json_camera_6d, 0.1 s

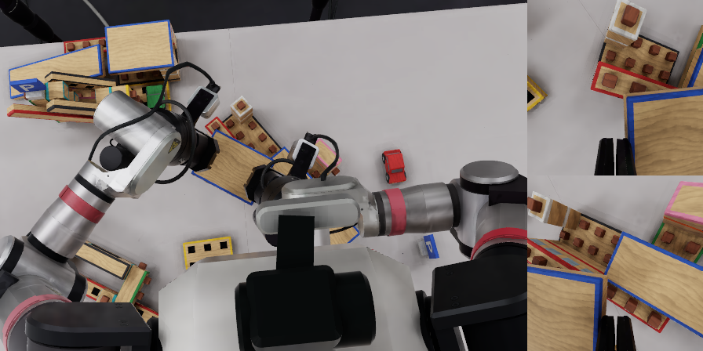R 13 21 1120, -20 -21 96, 85 45 27, 0. L -124 -51 1123, 24 5 97, 85 47 -24, 0. Camera 1224, 0 -15 -99
{"right": {"position": [0.013, 0.021, 1.120], "rotation": [0.483, -0.871, -0.086, 0.852, 0.445, 0.274], "gripper": 0.000}, "left": {"position": [-0.124, -0.051, 1.123], "rotation": [0.469, -0.881, -0.070, 0.849, 0.471, -0.239], "gripper": 0.000}}

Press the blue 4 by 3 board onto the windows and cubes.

{"right": {"position": [0.006, -0.005, 1.118], "rotation": [0.617, -0.781, -0.095, 0.769, 0.572, 0.285], "gripper": 0.000}, "left": {"position": [-0.100, -0.090, 1.127], "rotation": [0.616, -0.783, -0.090, 0.742, 0.615, -0.268], "gripper": 0.000}}
